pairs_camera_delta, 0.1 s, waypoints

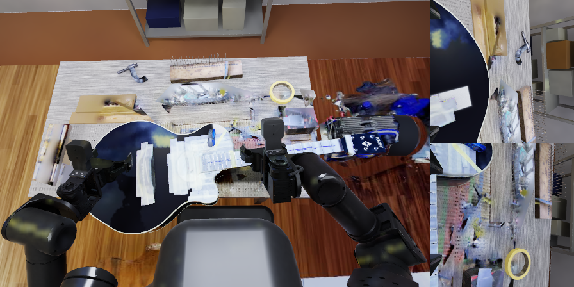R 135 8 760, -5 -35 94, 100 -9 2, 89. L -312 24 781, 14 -54 83, 99 12 -10, 107. Camera 901, -4 -31 -95

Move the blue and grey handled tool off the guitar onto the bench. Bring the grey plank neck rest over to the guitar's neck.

R: position x=-20 y=-9 z=+4 rotation rx=-3.3 ry=+1.2 rz=-0.6 grip=-5 | L: position x=-30 y=+0 z=+1 rotation rx=+2.5 ry=+0.0 rz=+0.6
